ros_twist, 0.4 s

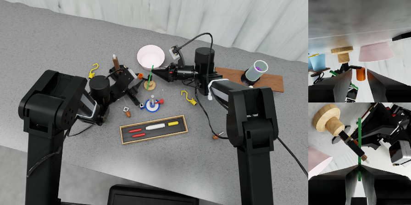R 508 40 96, 6 98 -18, -69 17 70, 4. L 494 100 54, 72 -63 -28, 68 71 16, 29. Camera 133 12 743, 36 2 -93, 11 -99 2

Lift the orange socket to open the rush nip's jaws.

right_twist: {linear: {x: 0.000, y: 0.000, z: 0.000}, angular: {x: 0.00, y: 0.00, z: 0.00}}
right_gripper: {position: 0.002}
left_twist: {linear: {x: -0.066, y: 0.059, z: 0.019}, angular: {x: -0.01, y: 0.02, z: 0.02}}
left_gripper: {position: 0.030}
